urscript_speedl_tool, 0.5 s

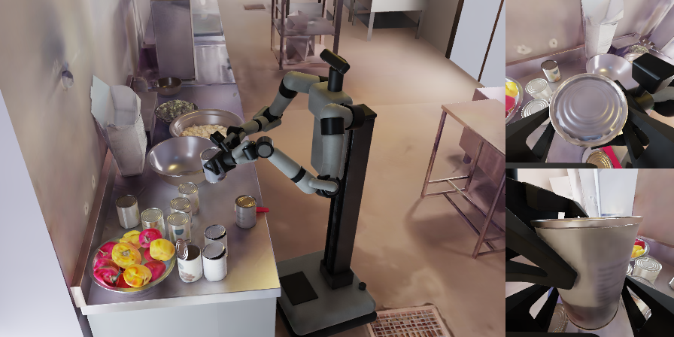R -149 1023 1487, -22 11 -97, -96 15 23, 86. L -154 973 1483, -71 46 53, 53 -14 83, 86. Camera 1280, 0 56 83, 100 0 0

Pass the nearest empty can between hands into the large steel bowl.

speedl(in_tool([0.001, 0.001, -0.002, 0.00, -0.01, 0.00]), a=5) # right
rq_move(31) # right
speedl(in_tool([-0.030, -0.002, -0.088, 0.01, 0.00, 0.00]), a=5) # left
rq_move(8) # left
